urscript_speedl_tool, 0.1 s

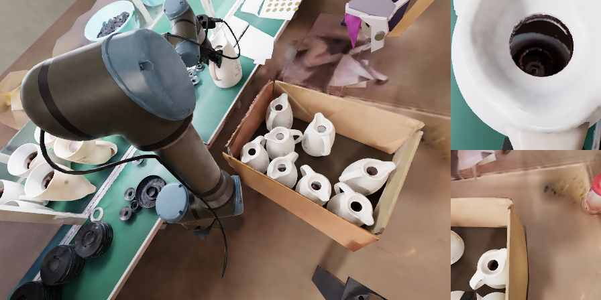R 459 330 68, 24 87 43, 84 3 -54, 88. L -206 605 684, 9 96 26, 95 -1 -32, 40. Camera 764, -23 89 40, 97 25 0

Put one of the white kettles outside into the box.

speedl(in_tool([0.000, 0.000, 0.000, 0.00, 0.00, 0.00]), a=5) # right
rq_move(0) # right
speedl(in_tool([0.003, 0.001, 0.002, 0.02, 0.00, 0.01]), a=5) # left
rq_move(255) # left
